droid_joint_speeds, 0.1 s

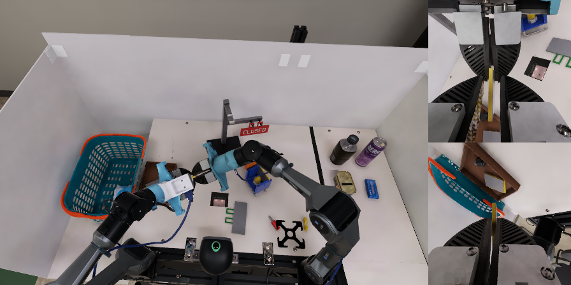R joints 40 100 -80 49 50 67, 247 119 187, -1 75 -66, -77 -43 -48, 5. L joints -29 43 -38 -13 38 54, 220 140 209, 63 -48 -61, -77 -42 -48, 20. Camera -142 44 952, 57 2 -82, 6 -100 1

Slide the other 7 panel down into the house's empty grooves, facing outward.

[-0.06, -0.09, -0.04, -0.19, 0.07, -0.18, 1.00, 0.00, 0.00, 0.00, 0.01, 0.00, 0.00, 0.79]
